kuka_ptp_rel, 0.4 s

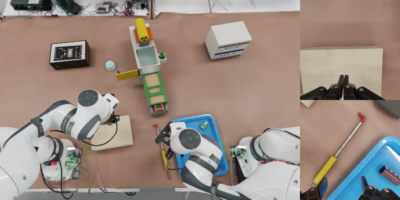R joints 5 -30 89 -148 46 141 6, 10 -92 117, 2 3 -100, 79 -62 0, 62. L joints -14 -42 -61 -165 -49 129 -38, 130 235 143, -1 0 -100, 14 -99 0, 0. Camera -86 18 1053, 35 1 -94, -1 -100 -1

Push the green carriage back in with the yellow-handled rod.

R: PTP_REL {A1 -2.67, A2 -6.36, A3 6.03, A4 6.51, A5 7.22, A6 -5.35, A7 24.39}
R: GRIP(61.7)
L: PTP_REL {A1 0.38, A2 -0.72, A3 -0.50, A4 0.00, A5 -0.65, A6 -0.55, A7 0.43}
L: GRIP(0.2)
